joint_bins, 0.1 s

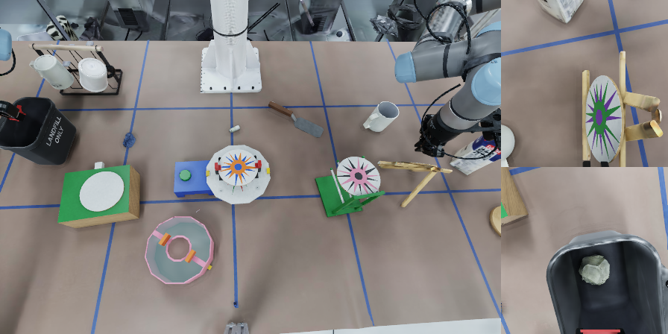R joints 74 -96 116 -110 139 25, 384 -639 214, -23 5 -97, -24 -97 1, 32. L joints -66 -103 -106 -74 -123 -107, 525 563 204, -7 20 -98, 98 -17 -10, 12. Camera 852 -1 823, -41 6 -91, 6 100 4

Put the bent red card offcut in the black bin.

128 128 128 129 128 129 0 128 128 128 128 128 128 37
